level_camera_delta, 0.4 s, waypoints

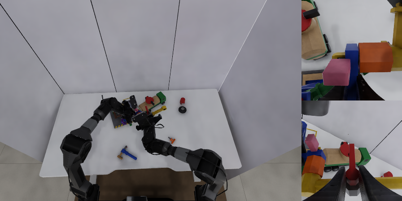R -18 818 462, -5 41 91, 85 -45 25, 15. L -102 893 500, 49 85 18, 28 4 -96, 10. Camera 1071, 0 83 56, 100 1 0

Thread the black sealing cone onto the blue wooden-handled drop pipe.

R500500500499499500516 L500500500500499500515
